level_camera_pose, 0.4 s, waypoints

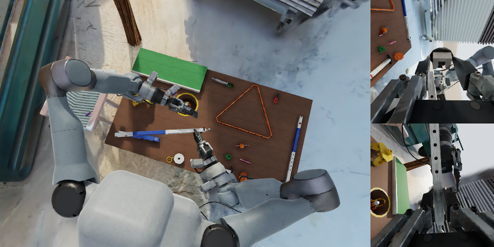R 42 1111 235, -45 1 89, 21 -97 12, 14. L 40 1090 309, 91 15 -40, 14 -99 -5, 35. Camera 1541, 0 97 24, 100 0 0
R511778309455501589521403512014 L510773327591515460514401495035

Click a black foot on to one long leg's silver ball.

R506775309447497585515401505000 L515771325592508462508400498000
